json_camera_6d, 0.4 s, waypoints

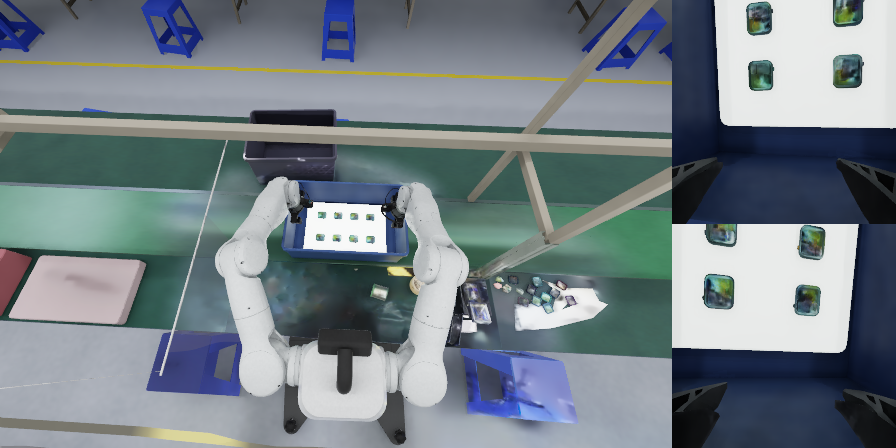R 252 -36 1202, -11 22 97, 2 -97 23, 78. L -153 -56 1211, 13 24 96, -8 97 -23, 78. Camera 1267, 0 -42 -91
{"right": {"position": [0.252, -0.036, 1.202], "rotation": [-0.994, -0.041, -0.103, 0.017, -0.974, 0.227], "gripper": 0.078}, "left": {"position": [-0.153, -0.056, 1.211], "rotation": [0.987, 0.050, -0.151, -0.084, 0.970, -0.228], "gripper": 0.078}}

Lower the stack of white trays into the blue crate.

{"done": true}
